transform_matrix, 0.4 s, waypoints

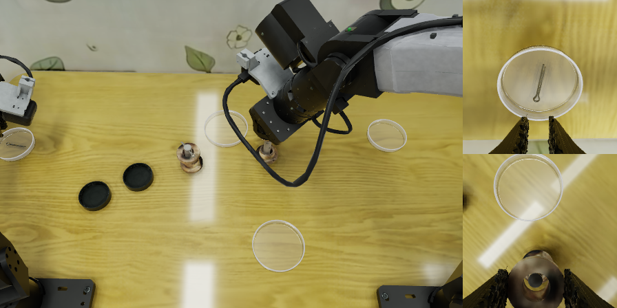R 271 -50 98, 31 30 -90, 70 -71 0, 40. L 285 436 53, -3 5 -100, -100 0 3, 17. Camera -86 1 564, 54 2 -84, 2 -100 0
right matrix: 0.643 0.699 0.311 0.271 0.631 -0.715 0.301 -0.050 0.433 0.003 -0.901 0.098; gripper: 0.040
left matrix: 0.003 -1.000 -0.030 0.285 -0.999 -0.004 0.047 0.436 -0.047 0.030 -0.998 0.053; gripper: 0.017

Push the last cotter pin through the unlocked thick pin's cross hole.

right matrix: 0.647 0.694 0.315 0.267 0.622 -0.720 0.308 -0.053 0.441 -0.003 -0.898 0.093; gripper: 0.000
left matrix: -0.009 -1.000 -0.015 0.286 -0.999 0.009 0.053 0.442 -0.053 0.016 -0.998 0.023
